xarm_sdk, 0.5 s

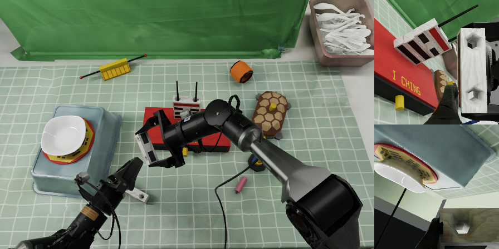R 271 85 192, -10 81 -58, -83 -39 -40, 82. L 225 119 196, 87 -48 -8, -18 -46 87, 49. Camera 6 -30 848, 45 2 -89, 2 -100 -2
right.set_servo_cartesian([271.1, 84.9, 192.0, -145.3, 45.0, -38.4])
right.set_gripper_position(698)
left.set_servo_cartesian([224.7, 118.8, 196.3, 95.1, -28.9, 58.7])
left.set_gripper_position(421)

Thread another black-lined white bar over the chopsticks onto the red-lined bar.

right.set_servo_cartesian([272.2, 83.0, 192.9, -145.5, 44.9, -38.5])
right.set_gripper_position(354)
left.set_servo_cartesian([223.7, 120.0, 197.8, 95.0, -29.2, 58.3])
left.set_gripper_position(434)
